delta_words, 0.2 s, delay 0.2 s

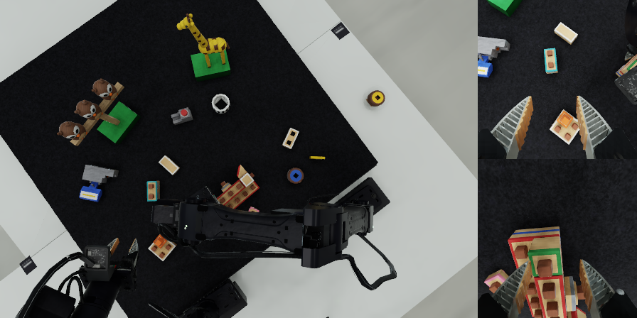R -81 744 -96, 3 100 -2, -57 4 82, 46. L -262 585 -168, 2 82 57, 100 2 -5, 41. Camera 833, 0 100 6, 100 0 0

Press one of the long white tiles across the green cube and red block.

R left 39 up 12 away 25 tipaway 3 cw 20 tipleft 9 open 6 L right 0 tipaway 0 close 1
